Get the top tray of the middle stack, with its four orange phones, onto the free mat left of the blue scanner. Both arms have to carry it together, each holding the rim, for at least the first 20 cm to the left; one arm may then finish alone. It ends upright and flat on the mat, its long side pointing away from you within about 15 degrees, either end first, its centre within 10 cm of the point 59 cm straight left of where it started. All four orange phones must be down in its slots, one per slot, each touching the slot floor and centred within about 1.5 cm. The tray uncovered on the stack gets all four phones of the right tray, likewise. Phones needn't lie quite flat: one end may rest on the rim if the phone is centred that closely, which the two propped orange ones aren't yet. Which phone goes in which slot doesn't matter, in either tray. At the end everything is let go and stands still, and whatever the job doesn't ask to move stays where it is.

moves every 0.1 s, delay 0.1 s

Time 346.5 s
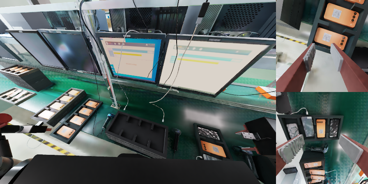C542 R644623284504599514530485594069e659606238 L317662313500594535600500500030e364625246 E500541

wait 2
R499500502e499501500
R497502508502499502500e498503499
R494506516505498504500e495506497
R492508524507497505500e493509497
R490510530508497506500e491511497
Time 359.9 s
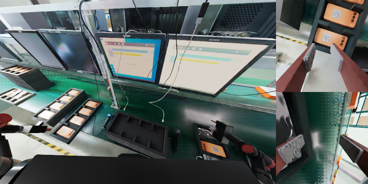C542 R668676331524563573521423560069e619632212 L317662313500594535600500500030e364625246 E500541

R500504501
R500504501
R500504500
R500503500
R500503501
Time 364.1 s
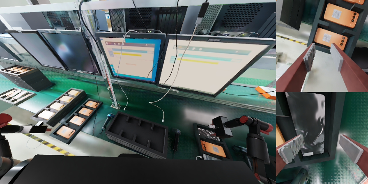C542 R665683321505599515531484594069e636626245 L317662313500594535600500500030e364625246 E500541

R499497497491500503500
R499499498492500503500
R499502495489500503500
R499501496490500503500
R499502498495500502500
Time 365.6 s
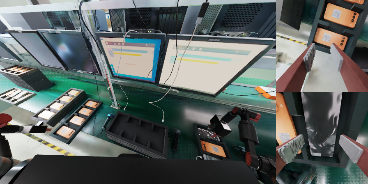C542 R664687317497599489532512594069e638620262 L317662313500594535600500500030e364625246 E500541

R500504499
R500503500
hold
hold
hold
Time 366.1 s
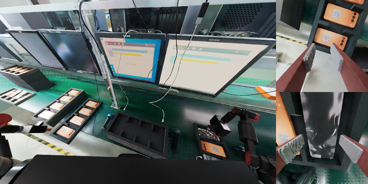C542 R664688317496599488532513594069e638620262 L317662313500594535600500500030e364625246 E500541

hold
R500503501
R500505501501500499500
R499505500
R499505501501499500500
R500505501
R500504500501500500500
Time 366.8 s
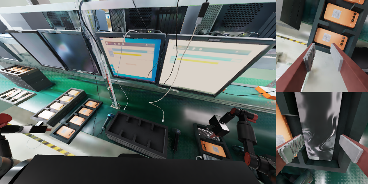C542 R664690318497599490531511594069e638620262 L317662313500594535600500500030e364625246 E500541

R500503500502500499500
R499503500
R499504500
R500503501
R500502499
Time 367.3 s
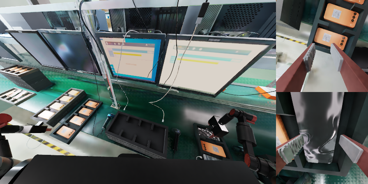C542 R664692318498600491530509595069e637621260 L317662313500594535600500500030e364625246 E500541

R499501498
R499502497
R499502497
R499501497
R499500497
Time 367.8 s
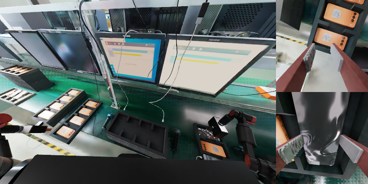C542 R664693317498600491530509595069e637622259 L317662313500594535600500500030e364625246 E500541

R499500497
hold
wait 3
R500501500
R500503499
R500503499
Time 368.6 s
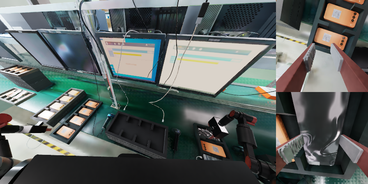C542 R663694316498600492531508595069e637622258 L317662313500594535600500500030e364625246 E500541

R500504499
R500502499
R500501499501500500500
R499500499502500499495
R500500499503500499495
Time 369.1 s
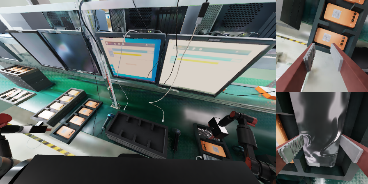C542 R663694316498600493531507595068e637623257 L317662313500594535600500500030e364625246 E500541

R500500498504500499500
R500499498504500499500
R499499498505500499500
R499499499505500498500
R500499499505500498500
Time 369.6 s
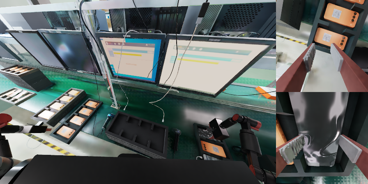C542 R663693316501600502531498595066e636625250 L317662313500594535600500500030e364625246 E500541

R500499498506500499500
R500499498507500498500
R499499498507500498500
R499498498507500498500
R499498498507500498500
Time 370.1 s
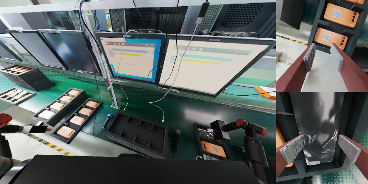C542 R663692316505599514530485594065e635628240 L317662313500594535600500500030e364625246 E500541

R500498497507500498500
R500499497507500498500
R499499497507500498500
R499498498507500498500
R499498498507500498500
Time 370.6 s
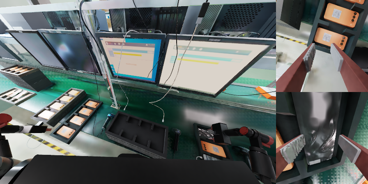C542 R663691315509596528529471591065e632629228 L317662313500594535600500500030e364625246 E500541

R499498498508500498500
R499499497508500498500
R499499497508500497500
R500498498509500497500
R499498498509500498500
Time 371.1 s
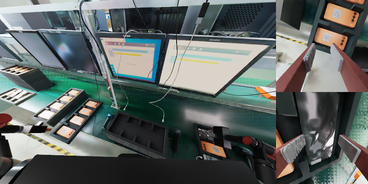C542 R662690314513590542527456586065e627630216 L317662313500594535600500500030e364625246 E500541

R499498497509500497500
R499498496510500497500
R499499496510500498500
R499499497509500498500
R499499498506500498500
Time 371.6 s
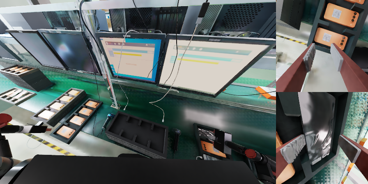C542 R662689312518580557524440576065e620629204 L317662313500594535600500500030e364625246 E500541

R499499498506501498500
R500498498508501498500
R499499497506500499500
R500500498505500499500
R500499498506500498500
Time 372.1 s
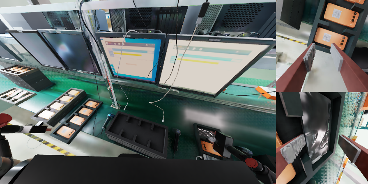C542 R661687311521571567522430568065e615627197 L317662313500594535600500500030e364625246 E500541

R499500498504500499500
R500501499
hold
hold
hold
